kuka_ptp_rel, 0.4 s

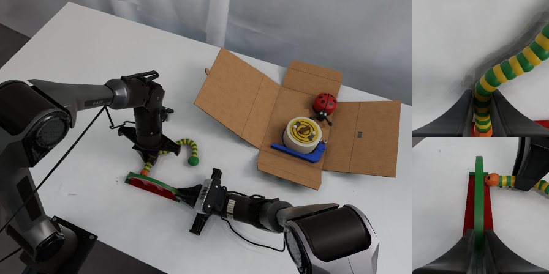R joints 23 130 -51 -60 -61 14, 220 103 21, -6 93 -35, 100 7 1, 8. L joints -5 112 -64 -5 61 -12, 276 221 21, -25 -2 -97, 5 -100 1, 15. Camera 26 -50 732, 45 20 -87, 41 -91 0

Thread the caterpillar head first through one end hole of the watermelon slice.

R: PTP_REL {A1 0.10, A2 -0.03, A3 0.08, A4 0.13, A5 0.00, A6 -0.07}
R: GRIP(0.0)
L: PTP_REL {A1 -1.03, A2 -2.96, A3 4.92, A4 -0.42, A5 -2.07, A6 -0.59}
L: GRIP(0.0)
